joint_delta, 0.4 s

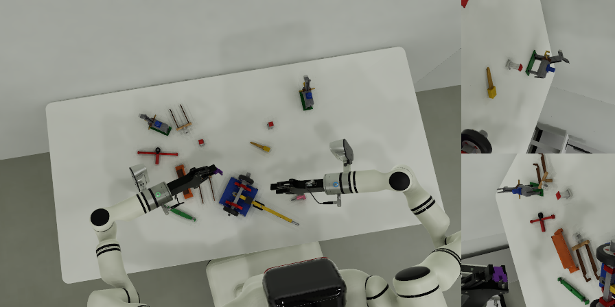R joints 10 87 -107 -98 105 60 27, 283 -64 194, 18 87 -46, -32 -39 -86, 34. L joints -24 -93 100 48 -128 -78 -1, 377 106 214, 22 -95 -23, 31 -15 94, 14. Camera 222 81 1385, 16 -3 -99, -25 -97 -1

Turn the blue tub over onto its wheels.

R533448467400369476538501 L500500500501501501500486
